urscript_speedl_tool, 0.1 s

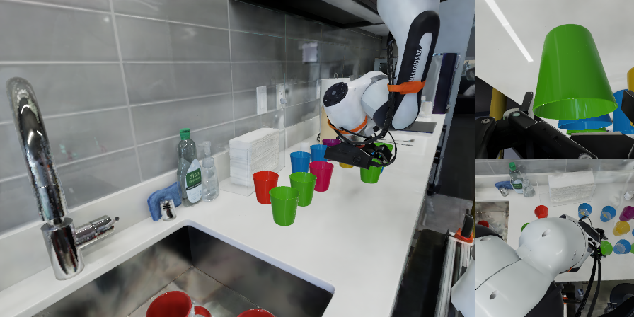R 437 305 836, 56 71 43, -61 0 79, 88. Camera 375, -1 31 95, 100 4 0

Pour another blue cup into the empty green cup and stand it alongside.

speedl(in_tool([-0.012, -0.004, -0.018, 0.00, 0.00, 0.00]), a=5)
rq_move(0)
